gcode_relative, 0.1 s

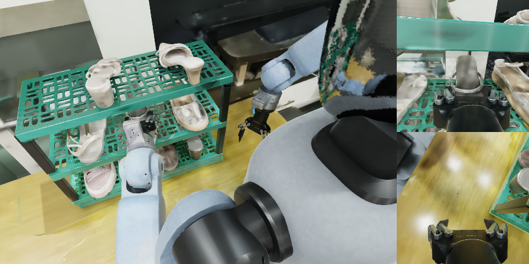R 342 -156 162, -12 25 -96, 91 41 0, 83. L 539 188 318, 93 -21 -30, -20 -98 6, 69. Camera -70 266 887, 59 -29 -75, -44 -90 0

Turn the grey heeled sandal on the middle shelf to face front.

T1 G91 G1 X0.0 Y0.0 Z0.0 A0.0 B0.0 C0.0 S84.2
T2 G91 G1 X11.6 Y-2.9 Z-6.1 A1.3 B0.5 C2.8 S28.1
